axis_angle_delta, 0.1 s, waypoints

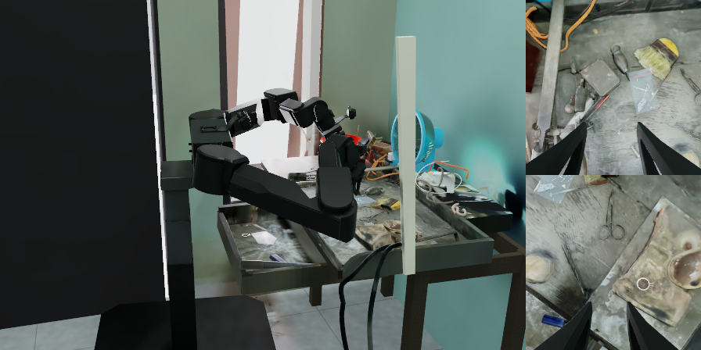R 518 -111 138, 31 25 -92, 67 -74 2, 34. L 562 191 175, 50 0 -87, 1 -100 1, 49. Base. Camera 22 -1754 806, 13 93 -34, 99 -14 0

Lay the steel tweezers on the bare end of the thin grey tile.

right position: -1.6 3.7 -4.4; rotation: -0.41 0.35 0.84 14.9; gripper: 3.3
left position: 0.0 0.0 0.0; rotation: -0.35 0.53 0.77 0.2; gripper: 5.0
base: 0.0 0.0 0.0
